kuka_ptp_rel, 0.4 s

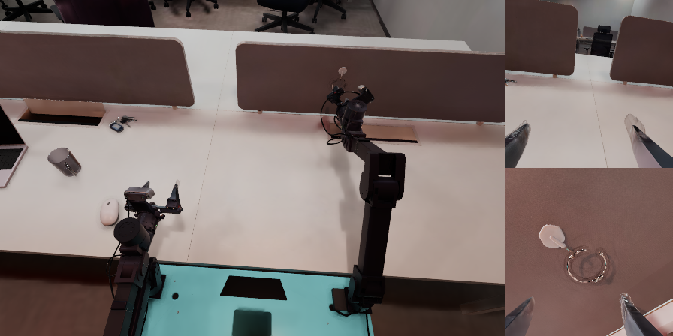R joints 1 132 100 31 1 45, 684 -291 200, 100 0 -6, -4 -71 -70, 75. L joints 4 1 2 2 8 -7, 245 295 180, 100 -7 -1, -7 -99 14, 88. Camera -153 3 877, 57 3 -82, 6 -100 1

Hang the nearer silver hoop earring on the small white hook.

R: PTP_REL {A1 -0.02, A2 0.15, A3 -0.01, A4 0.16, A5 -0.02, A6 0.04}
R: GRIP(75.5)
